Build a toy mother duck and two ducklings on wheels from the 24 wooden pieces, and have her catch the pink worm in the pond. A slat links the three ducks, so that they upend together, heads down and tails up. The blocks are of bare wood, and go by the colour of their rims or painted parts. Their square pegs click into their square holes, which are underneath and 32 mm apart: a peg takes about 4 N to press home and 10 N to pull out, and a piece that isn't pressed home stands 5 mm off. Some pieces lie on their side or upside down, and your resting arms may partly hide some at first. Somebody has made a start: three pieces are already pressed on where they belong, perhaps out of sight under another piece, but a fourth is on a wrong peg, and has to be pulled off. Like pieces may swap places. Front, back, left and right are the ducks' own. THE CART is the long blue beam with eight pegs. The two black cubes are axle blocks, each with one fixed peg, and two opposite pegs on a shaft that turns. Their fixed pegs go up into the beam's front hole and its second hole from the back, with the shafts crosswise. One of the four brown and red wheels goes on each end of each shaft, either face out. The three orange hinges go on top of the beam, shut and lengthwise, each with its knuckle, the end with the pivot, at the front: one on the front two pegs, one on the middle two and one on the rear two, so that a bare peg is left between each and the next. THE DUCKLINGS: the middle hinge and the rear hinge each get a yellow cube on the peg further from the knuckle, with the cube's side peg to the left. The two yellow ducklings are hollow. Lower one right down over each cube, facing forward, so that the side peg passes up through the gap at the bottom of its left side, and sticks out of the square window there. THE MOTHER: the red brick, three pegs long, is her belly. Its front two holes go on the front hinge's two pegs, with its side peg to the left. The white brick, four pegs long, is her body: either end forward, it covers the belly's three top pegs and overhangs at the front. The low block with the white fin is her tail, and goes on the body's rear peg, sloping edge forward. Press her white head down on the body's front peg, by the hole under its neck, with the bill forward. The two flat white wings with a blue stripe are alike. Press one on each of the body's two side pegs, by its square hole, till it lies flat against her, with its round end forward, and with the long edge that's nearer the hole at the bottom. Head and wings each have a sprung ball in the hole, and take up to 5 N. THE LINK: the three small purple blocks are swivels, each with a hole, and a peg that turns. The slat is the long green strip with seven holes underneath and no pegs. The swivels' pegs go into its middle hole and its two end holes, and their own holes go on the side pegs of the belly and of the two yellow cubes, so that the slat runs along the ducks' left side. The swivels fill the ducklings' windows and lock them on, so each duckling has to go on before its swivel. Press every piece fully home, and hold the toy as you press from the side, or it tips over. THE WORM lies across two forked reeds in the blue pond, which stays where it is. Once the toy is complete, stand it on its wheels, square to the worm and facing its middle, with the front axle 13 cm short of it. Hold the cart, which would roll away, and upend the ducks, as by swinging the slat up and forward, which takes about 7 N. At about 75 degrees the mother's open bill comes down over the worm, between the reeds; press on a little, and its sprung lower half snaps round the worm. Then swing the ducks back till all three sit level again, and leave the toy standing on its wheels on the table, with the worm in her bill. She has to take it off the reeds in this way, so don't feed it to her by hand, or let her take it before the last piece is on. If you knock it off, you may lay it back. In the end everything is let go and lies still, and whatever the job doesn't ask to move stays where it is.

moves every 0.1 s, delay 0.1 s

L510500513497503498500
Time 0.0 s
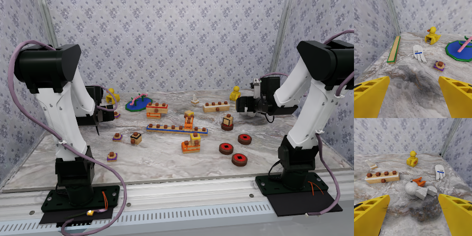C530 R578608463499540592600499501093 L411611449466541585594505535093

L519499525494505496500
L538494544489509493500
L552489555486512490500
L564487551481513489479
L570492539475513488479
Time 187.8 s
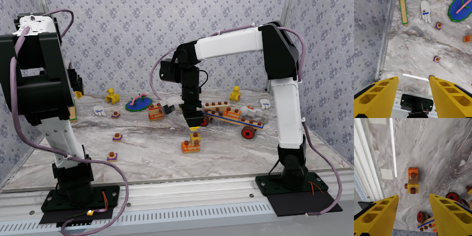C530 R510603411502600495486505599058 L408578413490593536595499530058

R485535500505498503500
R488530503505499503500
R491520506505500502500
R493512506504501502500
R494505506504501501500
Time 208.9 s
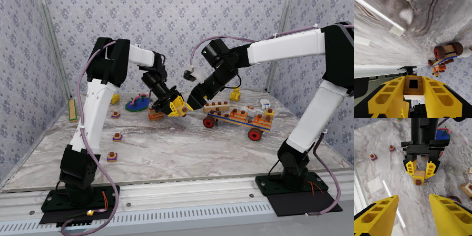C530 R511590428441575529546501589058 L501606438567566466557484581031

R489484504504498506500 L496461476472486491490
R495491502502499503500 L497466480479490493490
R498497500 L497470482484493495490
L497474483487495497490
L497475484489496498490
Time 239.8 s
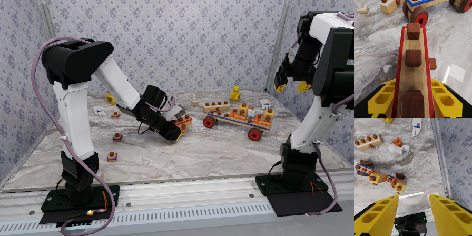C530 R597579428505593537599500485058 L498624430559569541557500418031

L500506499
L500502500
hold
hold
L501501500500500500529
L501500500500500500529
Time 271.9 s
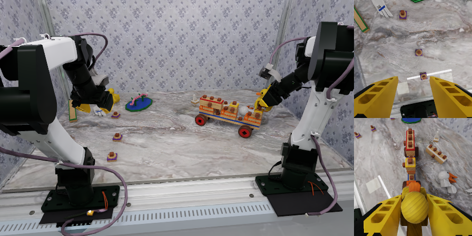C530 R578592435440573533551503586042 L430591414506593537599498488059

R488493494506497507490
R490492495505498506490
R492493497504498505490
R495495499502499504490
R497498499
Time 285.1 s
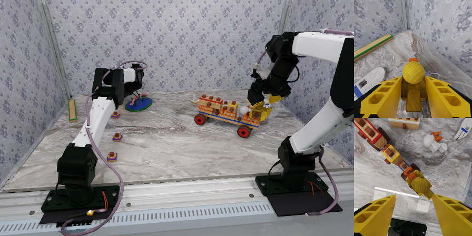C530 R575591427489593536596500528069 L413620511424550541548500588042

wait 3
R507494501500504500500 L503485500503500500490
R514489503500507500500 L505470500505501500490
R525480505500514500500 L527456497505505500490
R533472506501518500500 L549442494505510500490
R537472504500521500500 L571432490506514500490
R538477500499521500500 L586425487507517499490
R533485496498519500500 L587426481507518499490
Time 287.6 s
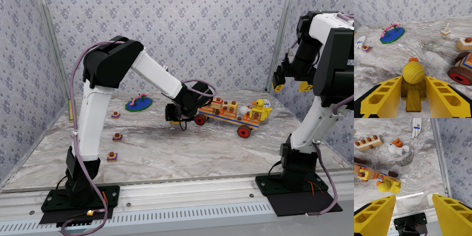C530 R597579429506593537599500485069 L496612443479555581598510518042

L511503470508510488490
L510504485507506489490
L511496497507503489490
L510491501506501490490
L508491500505501493490
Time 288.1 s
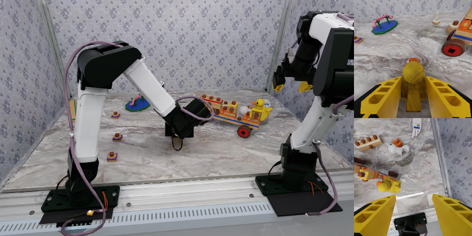C530 R597579429506593537599500485069 L498619432491553584600505508042

L506492499504501495490
L504493498503501496490
L503494498503501497490
L502494498502500497490
L502493500502500497490
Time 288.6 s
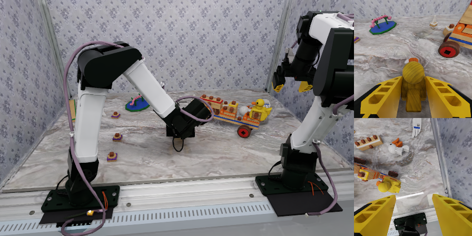C530 R597579429506593537599500485069 L499619432493552585600501507042

L501492501502500498490
L500493501
L500493501
L500494501
L499496501
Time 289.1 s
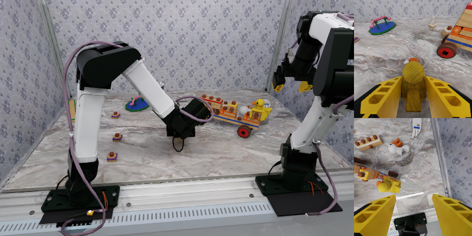C530 R597579429506593537599500485069 L500618432495551586600499507042

L499498500
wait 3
L499503500
L499507500
L499508501
L499510501
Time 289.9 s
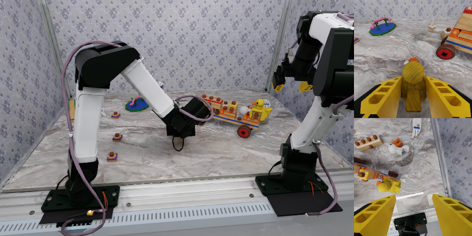C530 R597579429506593537599500485069 L499617432495550586600499507042

L499509501
L499509500
L499509500
L498510500
L499510500
L498510500
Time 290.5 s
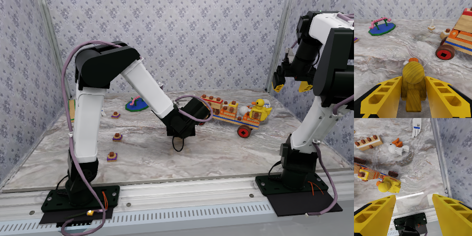C530 R597579429506593537599500485069 L500617432496550587600497506042

L499510500
L498509500
L498507500
L499503500
hold
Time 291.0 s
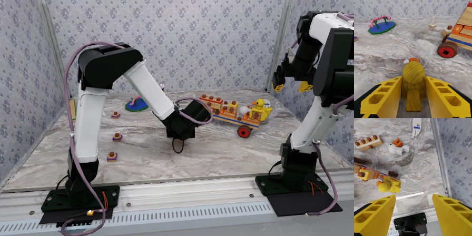C530 R597579429506593537599500485069 L499619432495550586600499507042

hold
L500500501500499500529
L500500500500499499529
L500500500500499499526
hold
hold
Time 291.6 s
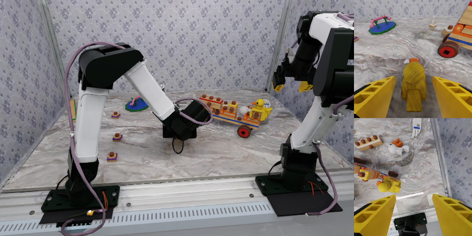C530 R597579429506593537599500485069 L499619432494550586600500507070

hold
R493495507498499502500
R485489514497498503500
R470486525495496505500
R457490530492495507500
R446496529490495507500 L501496494
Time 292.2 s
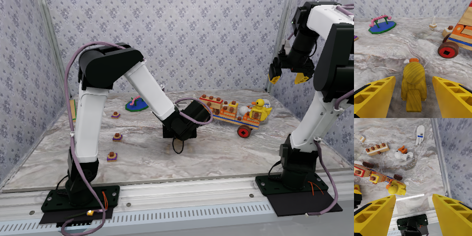C530 R592572435503592540599502489069 L499619432494550586600499507070

R441499526490497507500 L502492487
R437503521490498506500 L504481484
R436505517489499505500 L505469484
R435508512489499504500 L506449490
R434510508490500503500 L506434495
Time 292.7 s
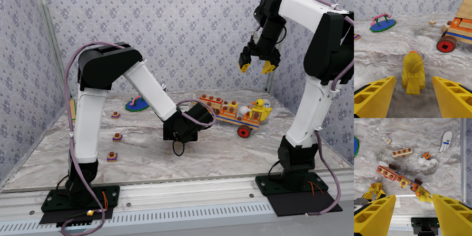C530 R569567446491593535599510499069 L500620428493552585600502507070

R433514502490500502500 L494424502499499501500
R433517499490500501500 L479422506495499505500
R434522495489500500500 L451437512488500511500
R435526492489500499500 L427454517480501515500
R437532487488500497500 L411476512473503518500
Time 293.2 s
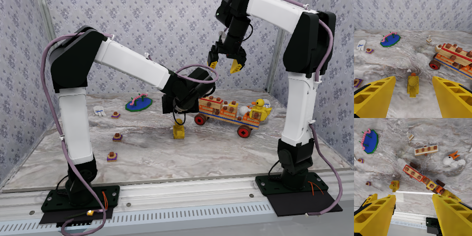C530 R540568449483594528599516505069 L500593431493551586600497510070

R439536484488500496500 L411488503469507517500
R443545481488500494500 L416496489467511511500
R447551479488500492500 L419498480467514506500
R455561479488501490500 L426497468469516500500
R461566481489501489500 L433499459470518496500
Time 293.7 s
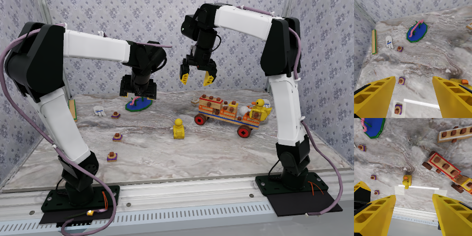C530 R514578442483597516598516508069 L461587438478573564597517514070

R469571483491501489500 L449499452474520492500
R475577483491501488500 L461500449478521489500
R483574483492501488500 L478500451484521487500
R487568485493501489500 L487500453488519485500
R493558488495501491500 L497506459492518486500
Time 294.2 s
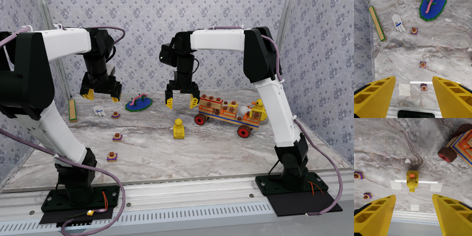C530 R502598435493600505599507508069 L432585426487589543599513503070

R496551491496500493500 L503512465494516487500
R499540493497500494500 L510517475496514490500
R501532494497500494500 L512518484498512493500
R502526494498499494500 L513511491500509494500
R503525493497499493500 L510503496502507495500
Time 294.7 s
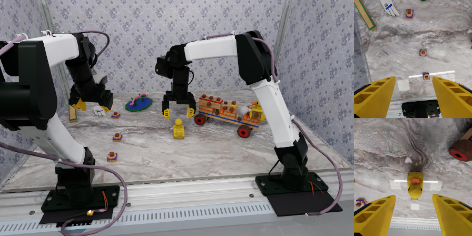C530 R499609433495600503600505506069 L428591415499594534600503492070

R504525492497499493500 L509496500505505495500
R505525492497499493500 L508495500505505496500
R504522492497499494500 L508495500505505496500
R503514496498500496500 L508496500505505496500
R501505499 L507496500504504496500
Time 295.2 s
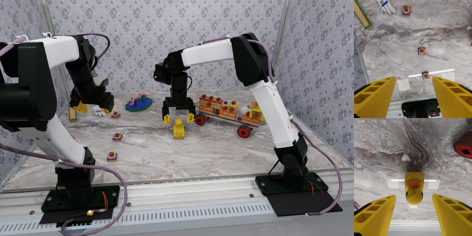C530 R499614431500600500600500507069 L429591414502594534599502490070

L505498501502502497500
L503499501
L501500501
hold
hold
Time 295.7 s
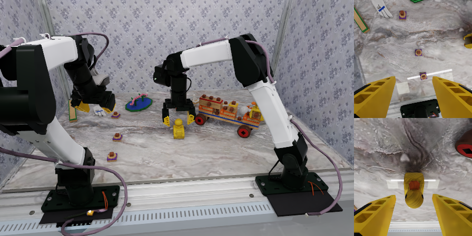C530 R499615431500600500600500507069 L431590414506593537599499487070

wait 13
R500505500
R500512501
R499518501
R497520503
R495518504
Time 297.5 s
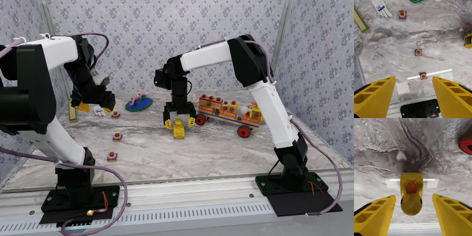C530 R501619430502600499600498507069 L431590414506593537599499487070

R495516505
R495512505
R496509504
R497508503
R498508502
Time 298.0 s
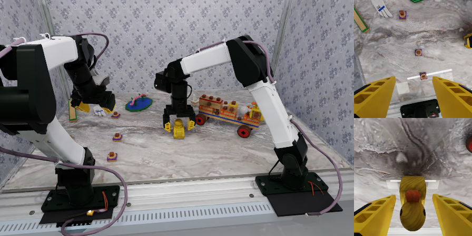C530 R500622431500600501600500507069 L431590414506593537599499487070

R498508502
R499508502
R499507501
R500506501
R500503501
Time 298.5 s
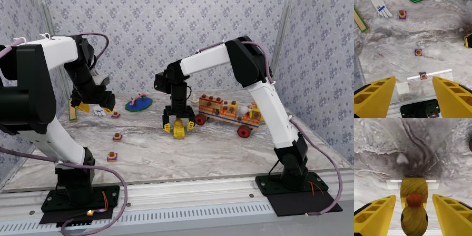C530 R499623431500600501600500507069 L431590414506593537599499487070

hold
hold
R500500501499500500460
R500500501499500500460
R500499500499500500460
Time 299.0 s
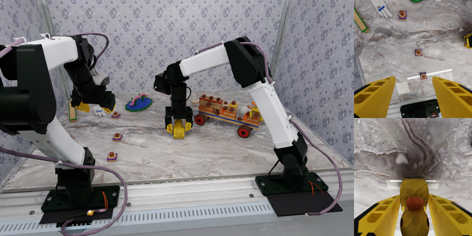C530 R499624431501600500600499507050 L431590414506593537599499487070

R499499500500500500460
R499499500500500500460
R499499500500500500460
hold
hold
hold
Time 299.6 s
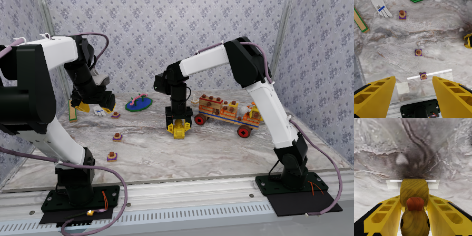C530 R499624432501600500600499507042 L431590414506593537599499487070

hold
R500485500
R499471500
R498447501504500506490
R499429501507500510490
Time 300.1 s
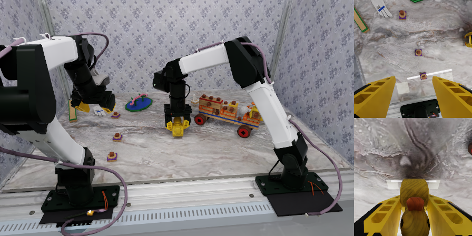C530 R498620433499600501600501507042 L431590414506593537599499487070

R503414498510500514490
R502394498514499519490
R514389503518494520490
R528395507519488517490
R552419515517479507490
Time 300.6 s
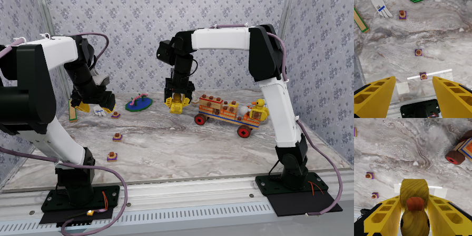C530 R496596434485598512599514509042 L431590414506593537599499487070

R567439521517472499490
R576460520515464491490
R580472515513458486490
R581482506510453482490
R582488500507451480490
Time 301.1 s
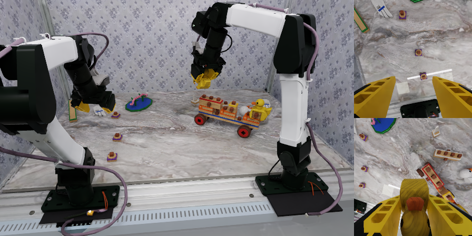C530 R525575446482595525591507541042 L431590414506593537599499487070

R579498492502449481490
R575505486497449482490
R552523483490459486490
R529537482484469490490
R510540484486480494490
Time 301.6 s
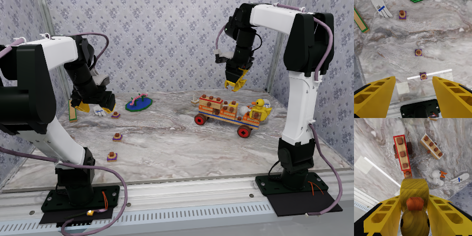C530 R554579449494599515564492576042 L431590414506593537599499487070

R502541488489487497490
R501526492494493499490
R498510498500496501490
R497501502503497503490
R497500501503498503490
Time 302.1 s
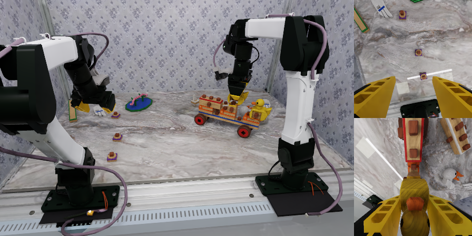C530 R557591444499600499551501586042 L431590414506593537599499487070

R498500500502498502490
R498500499502498502490
R498498498502498502490
R498497499
R498495499
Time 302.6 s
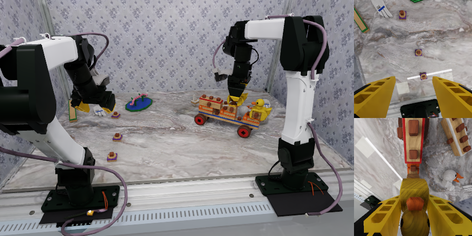C530 R557593445499600499550501587042 L431590414506593537599499487070

R499493499
R500494499
R500496499
hold
hold
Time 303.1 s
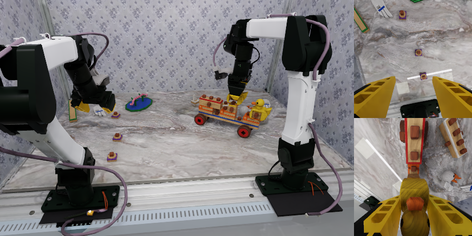C530 R557591445497600502549500587042 L431590414506593537599499487070

hold
R499503499
R498505499500501501490
R498504499
R498502500
R498499502
R499499501
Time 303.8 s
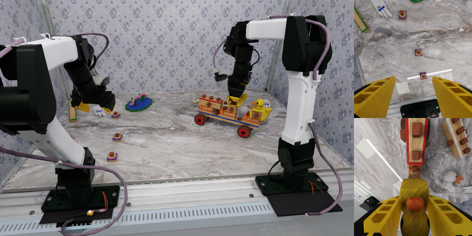C530 R557593444497600501549501587042 L431590414506593537599499487070

hold
hold
hold
hold
hold
